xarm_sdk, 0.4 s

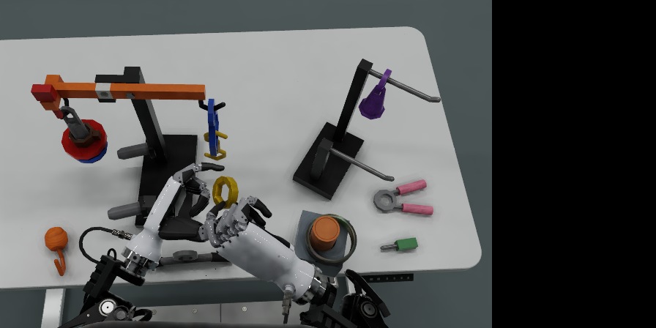R 337 -35 233, 75 51 -43, -17 77 61, 11, tips -67 118 184, -76 157 203, -73 119 151, -92 124 140, -112 128 130. L 353 -31 235, 0 -89 46, 98 10 18, 67, tips 47 98 184, 50 197 193, 53 127 144, 74 131 135, 95 135 126. Camera 82 -48 894, 44 -3 -90, -7 -100 0
right.set_servo_cartesian([336.9, -35.1, 233.0, 124.9, 41.5, 149.1])
right.set_gripper_position(103)
right.move_thumb(-66.7, 118.0, 184.2)
right.move_index(-75.5, 156.7, 202.6)
right.move_middle(-72.6, 119.0, 151.0)
right.move_ring(-92.1, 123.8, 140.1)
right.move_little(-111.7, 128.4, 129.9)
left.set_servo_cartesian([353.1, -30.8, 235.4, 20.8, 60.4, -66.1])
left.set_gripper_position(623)
left.move_thumb(47.4, 98.2, 184.4)
left.move_index(49.8, 197.2, 192.8)
left.move_middle(53.1, 126.6, 143.5)
left.move_ring(74.0, 130.9, 134.8)
left.move_little(94.5, 134.5, 126.3)

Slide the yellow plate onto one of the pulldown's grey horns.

right.set_servo_cartesian([337.2, -35.5, 233.1, 124.8, 41.4, 149.0])
right.set_gripper_position(0)
right.move_index(-75.5, 156.6, 202.6)
left.set_servo_cartesian([353.4, -31.7, 235.8, 21.4, 60.3, -65.3])
left.set_gripper_position(0)
left.move_thumb(48.2, 104.8, 185.0)
left.move_index(51.5, 187.6, 194.8)
